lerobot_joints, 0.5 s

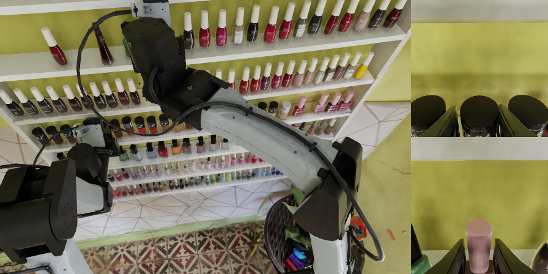R joints 46 114 117 -11 45 6, 476 67 348, 99 0 -10, 0 -100 0, 25. L joints 4 112 36 71 4 0, 476 270 62, 100 0 -10, 0 -100 0, 33. Camera -28 40 677, 57 -9 -82, -15 -99 0
{"right_j1.pos": 45.7, "right_j2.pos": 113.9, "right_j3.pos": 116.7, "right_j4.pos": -11.4, "right_j5.pos": 45.4, "right_j6.pos": 6.4, "right_grip.pos": 26, "left_j1.pos": 3.7, "left_j2.pos": 112.0, "left_j3.pos": 35.7, "left_j4.pos": 70.8, "left_j5.pos": 3.8, "left_j6.pos": 0.5, "left_grip.pos": 33}

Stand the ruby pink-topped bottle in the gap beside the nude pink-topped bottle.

{"right_j1.pos": 45.7, "right_j2.pos": 113.7, "right_j3.pos": 115.7, "right_j4.pos": -10.4, "right_j5.pos": 45.4, "right_j6.pos": 6.3, "right_grip.pos": 7, "left_j1.pos": 3.7, "left_j2.pos": 112.0, "left_j3.pos": 35.7, "left_j4.pos": 70.8, "left_j5.pos": 3.8, "left_j6.pos": 0.5, "left_grip.pos": 32}
